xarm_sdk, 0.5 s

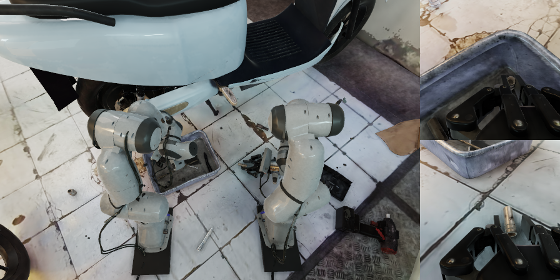R 282 -176 17, 29 80 -53, 94 -34 0, 41. L 338 330 24, 19 69 -70, 97 -26 1, 17. Camera -188 14 1208, 47 0 -88, -2 -100 -1
right.set_servo_cartesian([281.9, -176.3, 17.0, 179.7, -58.0, 70.4])
right.set_gripper_position(389)
left.set_servo_cartesian([337.6, 329.7, 24.3, 179.5, -45.8, 75.4])
left.set_gripper_position(164)

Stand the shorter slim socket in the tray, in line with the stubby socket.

right.set_servo_cartesian([281.4, -176.3, 17.0, 180.0, -58.0, 70.0])
right.set_gripper_position(3)
left.set_servo_cartesian([336.5, 330.0, 18.6, 180.0, -45.2, 75.1])
left.set_gripper_position(308)
